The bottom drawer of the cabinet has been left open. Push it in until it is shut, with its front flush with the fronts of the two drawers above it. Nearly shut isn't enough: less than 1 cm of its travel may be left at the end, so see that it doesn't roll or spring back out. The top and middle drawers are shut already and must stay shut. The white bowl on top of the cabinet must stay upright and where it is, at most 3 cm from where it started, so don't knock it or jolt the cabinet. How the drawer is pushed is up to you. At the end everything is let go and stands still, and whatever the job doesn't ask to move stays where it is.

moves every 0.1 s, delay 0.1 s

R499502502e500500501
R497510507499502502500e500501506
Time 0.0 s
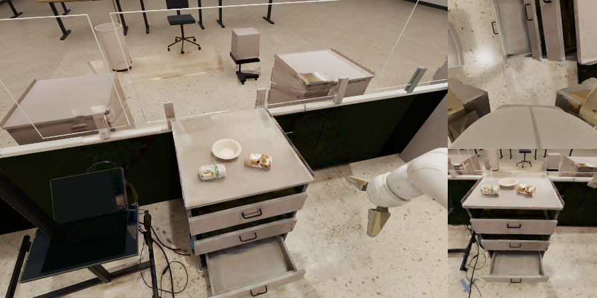C544 R601662350473594521506523403163e638625247

R495521513497505504500e501503512
R493534519495508506500e502506519
R491546525493510508500e504509525
R491557528491513511500e506512530
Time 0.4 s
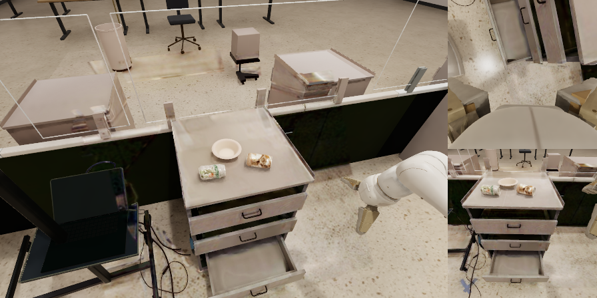C544 R598671356468593520496520402163e638626252

R490567529490515513500e508516533
R491576528488518514500e512520536
R492585527486521516500e515526539
R493592524484523518500e520532539
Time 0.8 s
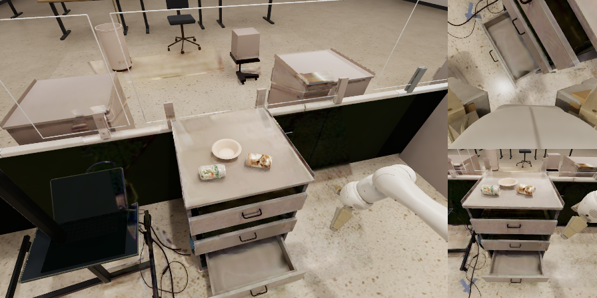C544 R594697368454587518469503405163e642633265

R494597519482526519500e524539538
R495600514481529520500e529546536
R496601508479531522500e533552532
R497602502477533524500e536559527
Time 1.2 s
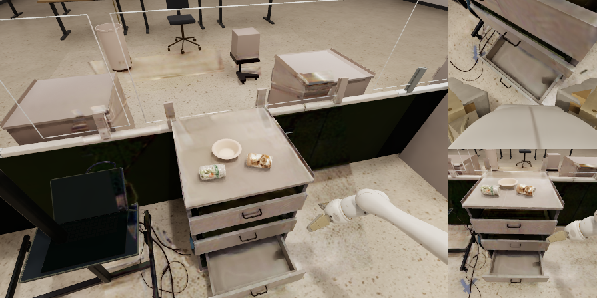C544 R591734377438576520439469427163e652649279

R498601496476535525500e539565521
R499598490475537525500e540571513
R500594485473538526500e541575504
R499588480472538527500e539579497
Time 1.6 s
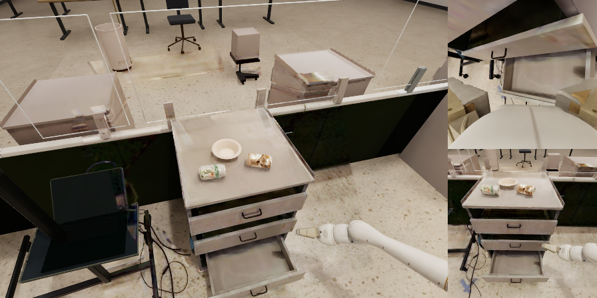C544 R590772378427559535433429481163e667674286

R499584475472539527500e537582489
R498578472472539527500e534583480
R497572469472538528500e529584473
R496565467473537528500e524583468
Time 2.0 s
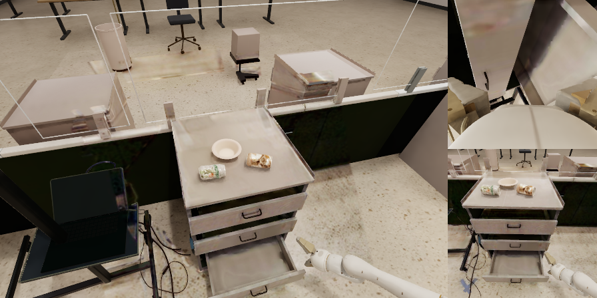C544 R591804370432549555472414542163e681706280

R495559465473537527500e518580463
R493552464475535526500e512576459
R492547463476533525500e506573457
R491540464477531524500e501568456
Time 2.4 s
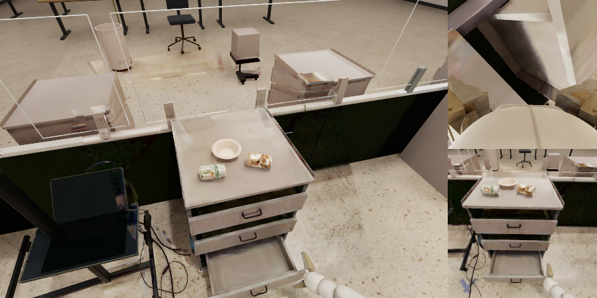C544 R590826357448549570533436570163e687736266

R489534466479529523500e496562458
R488528468481526521500e492556460
R487524470483523519500e490549463
R488519474486521517500e489542467
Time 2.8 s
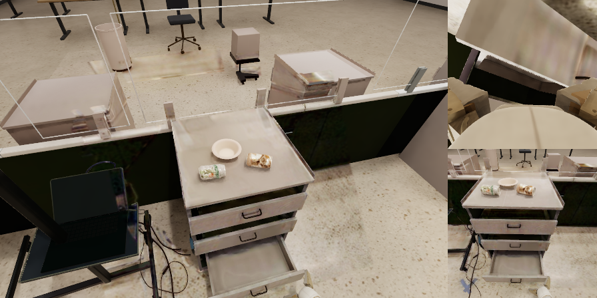C544 R587840344461556573575473560163e686760250

R489514478488517514500e488535472
R490510482491513511500e490527477
R493506488493510508500e492520483
R495504493496505504500e495512490
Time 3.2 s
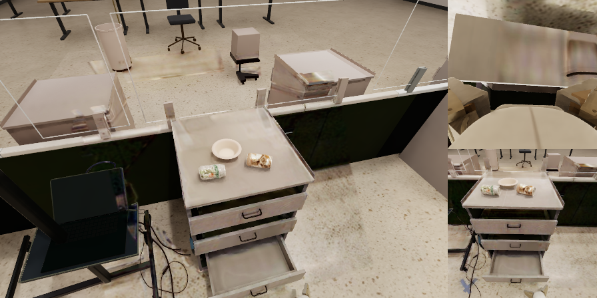C544 R583846336467561572590497544163e682772240

R497501497e498505496
hold
hold
hold
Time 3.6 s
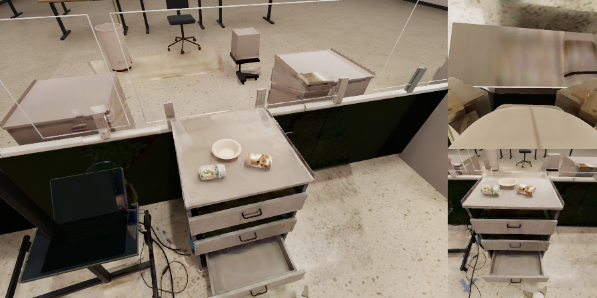C544 R582846335468562572591500541163e680775238

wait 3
R499505503500500500460
R499511505500500500460
R498516508500500500460
R497519509500500500460
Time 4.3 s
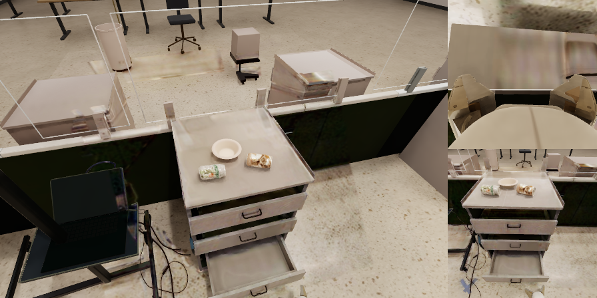C544 R582848337468562572591500541125e679777239

R496518511500500500460
R495516512499499500460
R494513515499499500460
R495510518500500500460
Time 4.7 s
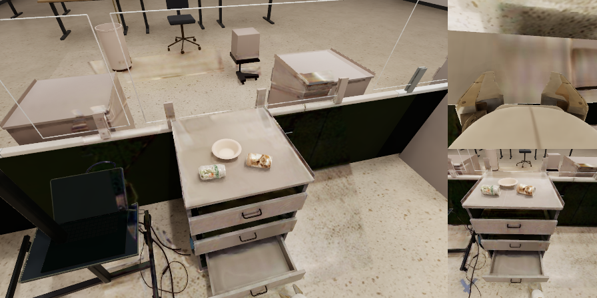C544 R581855341468562572591500541066e677781243

R494506518500500500460
R494503517500500500460
R493501521500499500472
R493502524500499500490
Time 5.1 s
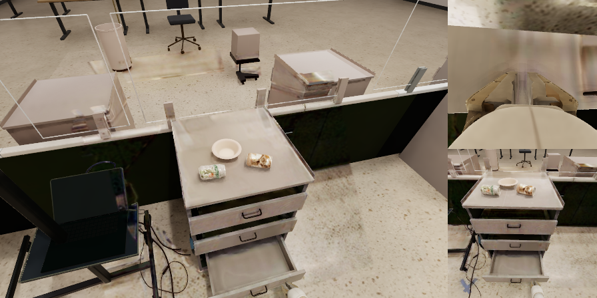C544 R579857348468562572592500540005e674782250

R492499532
R492497539
R494497533
R494497532
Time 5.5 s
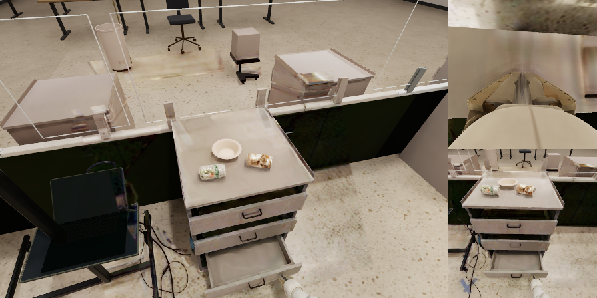C544 R576858360468562571591501541000e671782261

R492498534
R491497535
R491496537
R491497537
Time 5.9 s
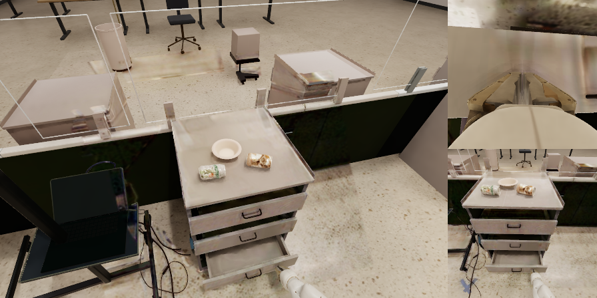C544 R573858372468563571591501541000e667780272

R492496535
R492496535
R492496535
R492496533
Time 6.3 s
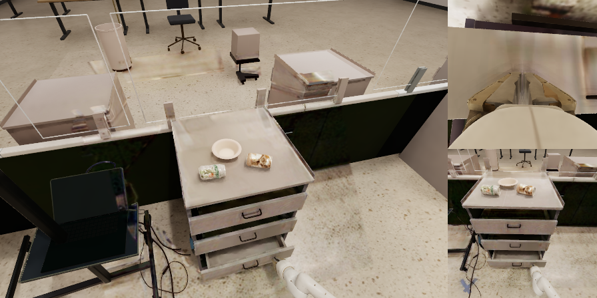C544 R570858384468563571591501541000e661778283

R495495523
R496496518
R496498516
R496497517
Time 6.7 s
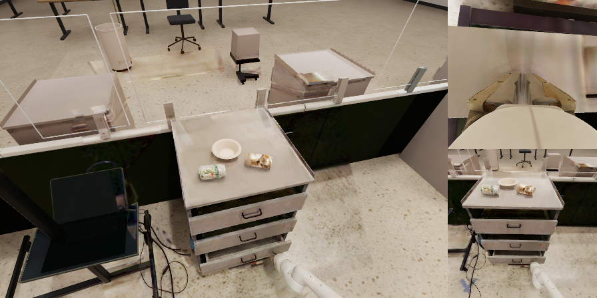C544 R568858392468562571591501541000e657776290

R497496514
R498496512
R498497510
R499497509
